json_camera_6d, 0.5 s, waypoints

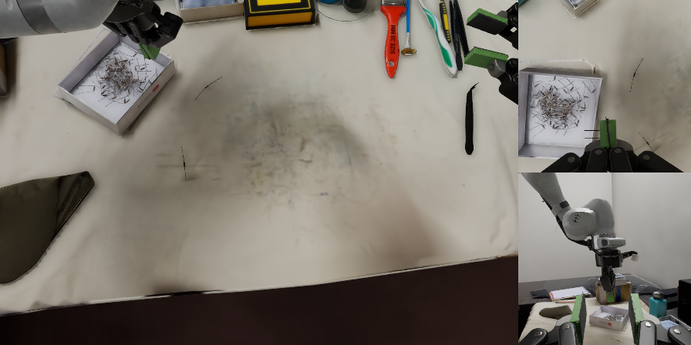R 244 -150 717, -94 -26 -21, 17 -90 39, 44. L -142 -167 860, 15 33 93, 91 32 -26, 0. Camera 841, 2 -39 -92
{"right": {"position": [0.244, -0.150, 0.717], "rotation": [0.292, -0.334, -0.896, 0.167, -0.905, 0.392], "gripper": 0.044}, "left": {"position": [-0.142, -0.167, 0.860], "rotation": [0.387, -0.888, 0.249, 0.910, 0.323, -0.262], "gripper": 0.000}}

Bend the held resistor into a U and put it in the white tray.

{"right": {"position": [0.243, -0.149, 0.717], "rotation": [0.291, -0.335, -0.896, 0.164, -0.905, 0.392], "gripper": 0.044}, "left": {"position": [-0.193, -0.167, 0.898], "rotation": [0.452, -0.844, 0.288, 0.885, 0.384, -0.262], "gripper": 0.000}}
